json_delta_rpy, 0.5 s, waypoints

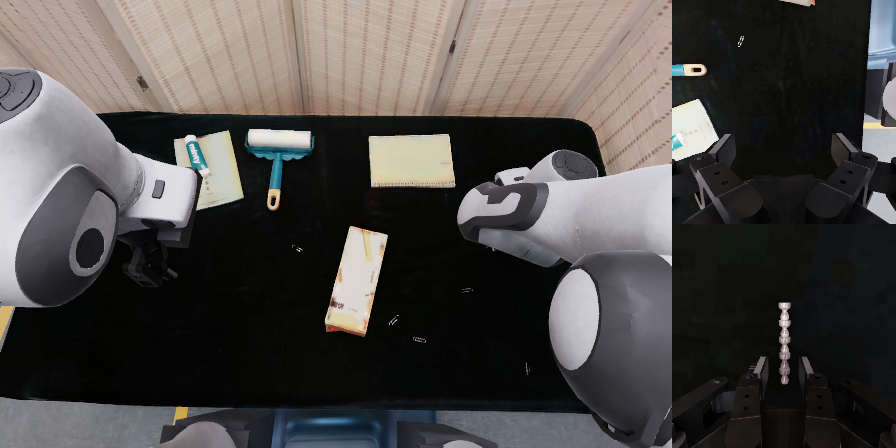R 484 -341 28, 0 0 -100, 27 -96 0, 29. L 332 250 323, 1 -1 -100, -100 0 -1, 85. Camera 153 -5 869, 38 3 -92, 6 -100 -1

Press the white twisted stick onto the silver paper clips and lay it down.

{"right": {"position": {"x": 0.7, "y": -0.6, "z": -5.6}, "rotation": {"roll": -0.2, "pitch": 0.1, "yaw": 0.1}}}
